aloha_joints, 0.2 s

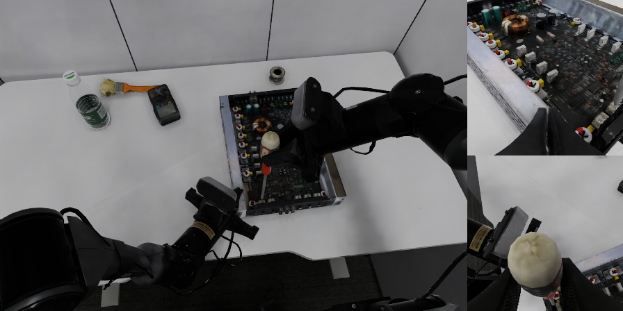R joints 5 82 -56 55 67 -89, 267 -119 252, 11 78 -61, 96 -25 -15, 28. L joints -68 120 -44 -37 -50 15, 272 -61 63, 72 -53 -45, -60 -80 0, 0. Camera 16 -33 700, 48 -4 -87, -9 -100 0
[-1.184, 2.087, -0.761, -0.647, -0.872, 0.260, 0.00, 0.096, 1.437, -0.976, 0.965, 1.162, -1.555, 0.29]

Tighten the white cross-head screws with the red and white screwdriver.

[-1.178, 2.112, -0.742, -0.647, -0.816, 0.264, 0.00, 0.121, 1.439, -0.999, 0.984, 1.146, -1.617, 0.00]
